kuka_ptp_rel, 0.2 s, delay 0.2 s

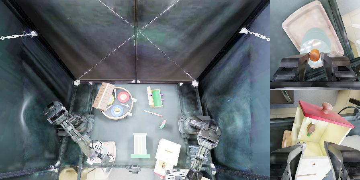R joints 66 16 6 -22 75 -18, -325 -235 116, 24 28 -93, -5 96 27, 34. L joints -47 -7 32 0 64 -22, -210 274 126, 1 0 -100, -90 43 -1, 22. Camera -221 -1 1245, 42 1 -91, 1 -100 0

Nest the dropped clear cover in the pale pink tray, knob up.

R: PTP_REL {A1 -4.15, A2 1.25, A3 -0.10, A4 6.09, A5 -1.02, A6 -0.16}
R: GRIP(33.9)
L: PTP_REL {A1 0.01, A2 1.10, A3 1.48, A4 -0.05, A5 -2.64, A6 0.18}
L: GRIP(11.0)
